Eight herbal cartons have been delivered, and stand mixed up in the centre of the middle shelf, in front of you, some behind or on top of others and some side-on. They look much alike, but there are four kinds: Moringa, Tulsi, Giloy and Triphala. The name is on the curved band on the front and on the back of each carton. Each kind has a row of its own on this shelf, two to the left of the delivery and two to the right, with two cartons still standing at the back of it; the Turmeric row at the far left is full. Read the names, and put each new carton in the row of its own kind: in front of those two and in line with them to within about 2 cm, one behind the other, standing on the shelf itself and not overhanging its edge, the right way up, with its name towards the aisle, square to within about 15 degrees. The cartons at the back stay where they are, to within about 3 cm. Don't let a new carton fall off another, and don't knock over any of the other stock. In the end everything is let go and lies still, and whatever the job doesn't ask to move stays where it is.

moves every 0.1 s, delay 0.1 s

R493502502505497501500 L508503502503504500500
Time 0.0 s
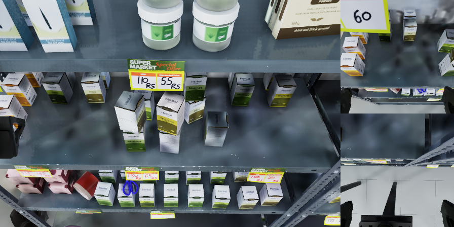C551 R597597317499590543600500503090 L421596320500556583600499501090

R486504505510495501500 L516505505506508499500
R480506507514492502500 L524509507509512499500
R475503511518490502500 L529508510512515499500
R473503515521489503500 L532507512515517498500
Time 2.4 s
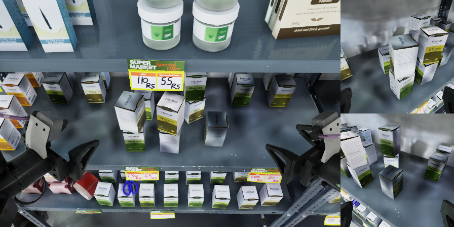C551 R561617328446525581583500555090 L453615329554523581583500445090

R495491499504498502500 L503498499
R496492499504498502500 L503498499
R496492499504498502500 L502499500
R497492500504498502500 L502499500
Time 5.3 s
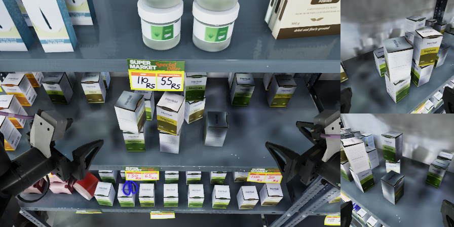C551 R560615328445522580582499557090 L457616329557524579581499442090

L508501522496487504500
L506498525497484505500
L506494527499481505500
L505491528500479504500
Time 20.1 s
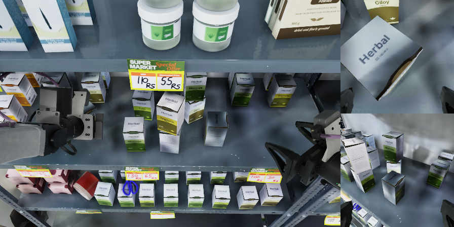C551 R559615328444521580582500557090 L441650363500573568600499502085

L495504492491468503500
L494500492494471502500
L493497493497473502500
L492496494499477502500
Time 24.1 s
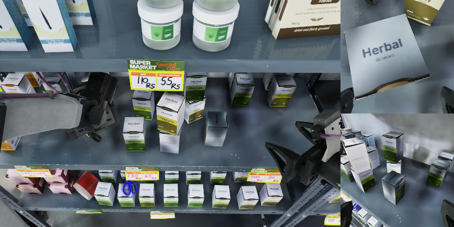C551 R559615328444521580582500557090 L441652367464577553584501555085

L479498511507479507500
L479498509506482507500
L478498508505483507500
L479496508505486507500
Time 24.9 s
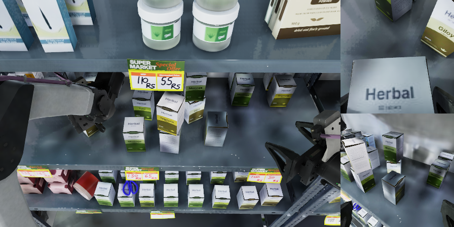C551 R559615328444521580582500557090 L436653373451571550572501569055

L493496497502497503491
L493496497502497503491
L493496497502497503492
L493496497502497503490
L493486498503497503490
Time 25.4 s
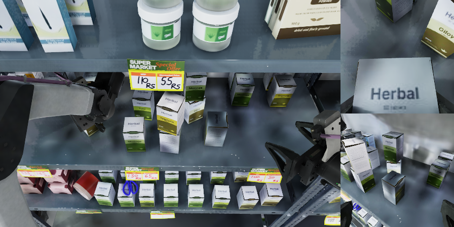C551 R559615328444521580582500557090 L436653373451571550572500569054

L494476498504497502490
L494475493504497502490
L495475491504497502490
L495479490503498502490
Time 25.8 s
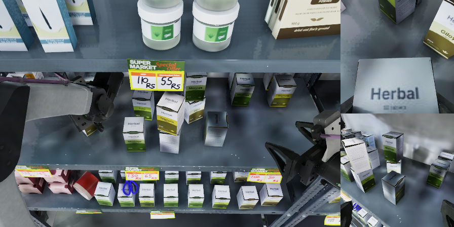C551 R559615328444521580582500557090 L435649371450571551571499570054

L495487488501498503490
L495493486500498503490
L495495486500499504490
L496496492500499503490
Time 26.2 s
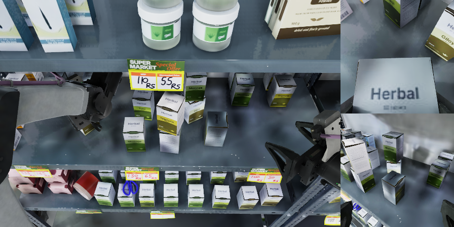C551 R559615328444521580582500557090 L434648368449571550571501571054

L497495499
L497493501
L498493501
L498493501
L498493501
L498493501
L497493501
L498494501
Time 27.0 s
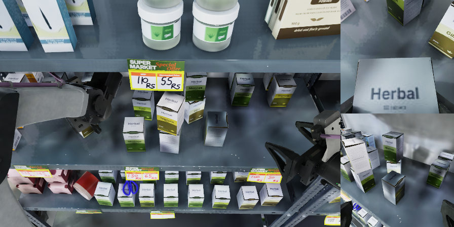C551 R559615328444521580582500557090 L434648368449570549570501571054

L499494501
L499495501
L500495501
L500495501
L500495501
L500495501
L500495501
L500495501
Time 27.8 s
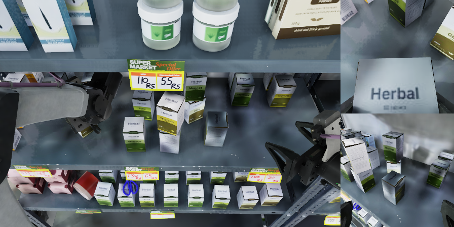C551 R559615328444521580582500557090 L434648368448570549570502571054

L500495502
L501496502
L501496502
L501497501
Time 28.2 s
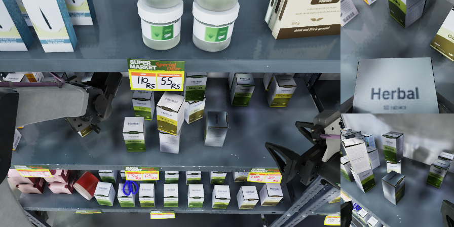C551 R559615328444521580582500557090 L434648368447569549570502572054

L501497501
L501497501
L501497501
L501498501
L500498501
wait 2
L500495504502504498490
L501492508503509497490
L502491512503515498490
L502496513501519498490
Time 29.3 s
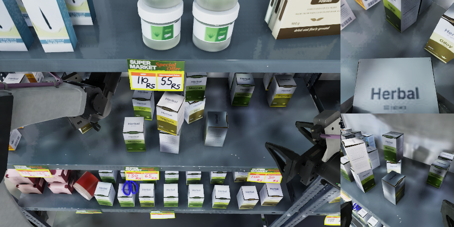C551 R559615328444521580582500557090 L434643370451567555573498568054

L502502515498524500490
L504503517498527500490
L507502519499529500490
L509499520500531499490
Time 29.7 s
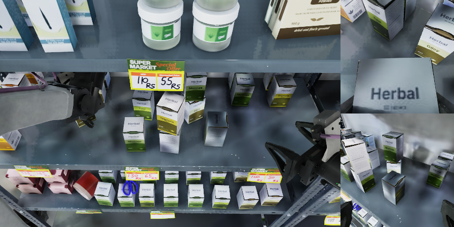C551 R559615328444521580582500557090 L433642374461568562585500553054

L510500521501532499490
L510501520501532499490
L511504521501531499490
L513507521501531499490
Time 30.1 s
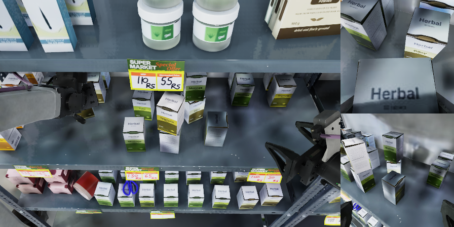C551 R559615328444521580582500557090 L432641379479569569596501528054

L513506523502528499490
L513506524503526499490
L512510522503522498490
L511512520503519498490
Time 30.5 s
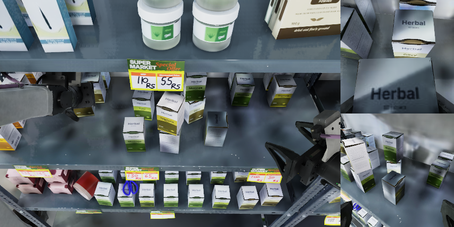C551 R559615328444521580582500557090 L433643383491570571599502511054

L510518513502514498490
L509521508502511498490
L508521504502508497490
L506522501502506497490
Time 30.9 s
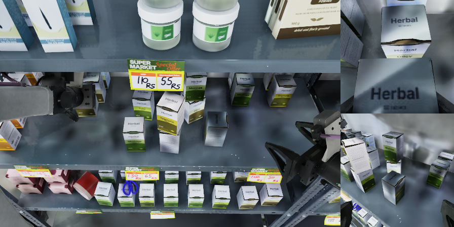C551 R559615328444521580582500557090 L434647385496570571600503503054

L505524499500505497490
L504523500500504497490
L504521501501504497490
L504520501501504497490
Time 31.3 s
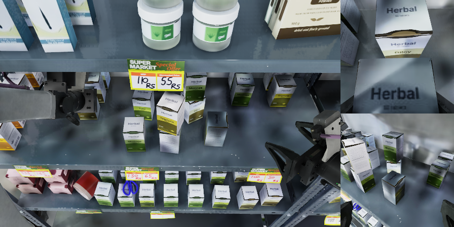C551 R559615328444521580582500557090 L434650384496570571600502503054

L504518501501504497490
L504512501501504498490
L505507502501503498490
L505507501501503498490
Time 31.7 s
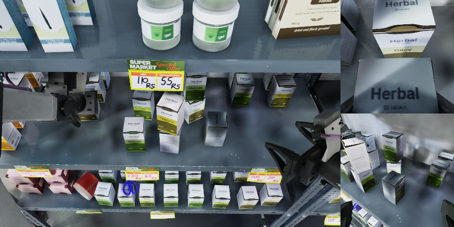C551 R559615328444521580582500557090 L434652384496570571600502503054

L505507501501503497490
L503507501501503497490
L503507501501503497490
L504507501501503497490
L505507501501503497490
L505507501501503497490
L504507501501503497490
L504507501501503497490
L504507501501503497490
L504507501501503497490
L504507501501503497490
L504507501500503498490
L503507500500503498490
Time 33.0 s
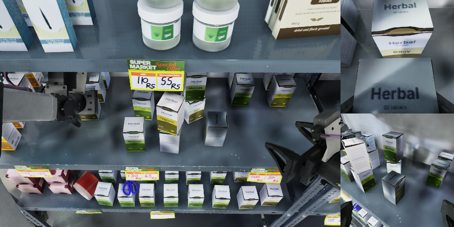C551 R559615328444521580582500557090 L435652385498569572600501501054

L502506499
L501505499
L500505499
L500505499
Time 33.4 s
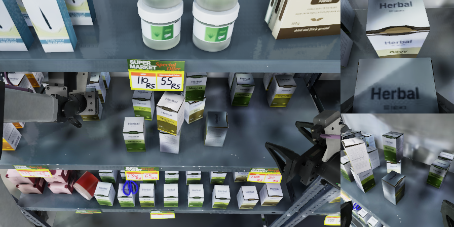C551 R559615328444521580582500557090 L435652385499569572600500500054

L500505499
L500505499
L500505499
L500505499
L500505499
L499505498
L499505497
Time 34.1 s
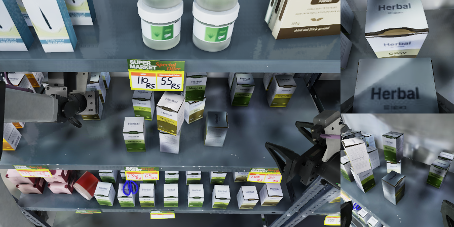C551 R559615328444521580582500557090 L435652385500568573600500500054

L499505497
L499505497
L499505497
L499505497497499500525
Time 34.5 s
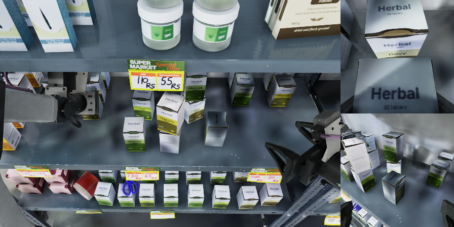C551 R559615328444521580582500557090 L435652385500568573600500499057

L500505497497499500525
L500504497498499500517
L499503497
L499502497
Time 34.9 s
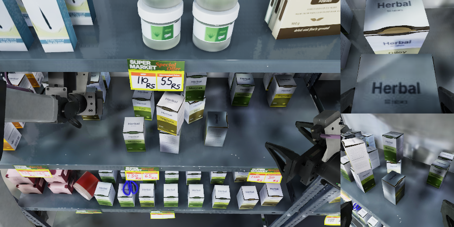C551 R559615328444522580582500557090 L435653385500569573600500499077

L500502497
R495498505499501500500 L499496486497499501500
R491496509498502499500 L498489474497499501500
R483498514496504498500 L498480466497499501500
R482496518495507497500 L499469466
R478495521496511496500 L498467465501499500500
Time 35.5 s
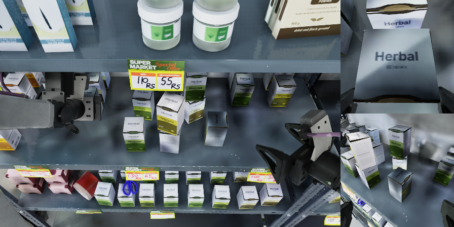C551 R552618328442529576579501561090 L435649378500570572600500499077

R477494524495514496500 L497474458501498500500
R472495526495518497500 L494482447501498500500
R471495528496522497500 L492484442503498500500
R466496527497525499500 L490484445505499500500
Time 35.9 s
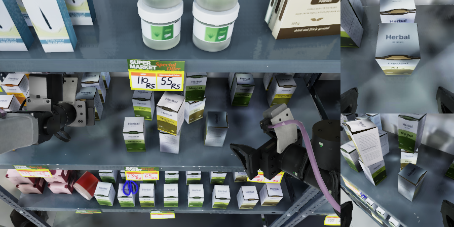C551 R537623332450544574583499556090 L434641362500565576600500500077

R464496527498527500500 L488484449506501500500
R462497525500530502500 L485485453506502500500
R462500523501531502500 L484486453506503500500
R461501521504531503500 L484487455505504499500
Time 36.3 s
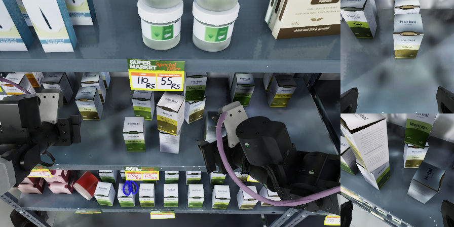C551 R519627336468551580592496540090 L427634347498556583600500502077

R462505519505531503500 L486489457504505499500
R465506517506529502500 L489490463503505499500
R469507515507527502500 L494493467502505499500
R476504513507524502500 L500495475500505499500
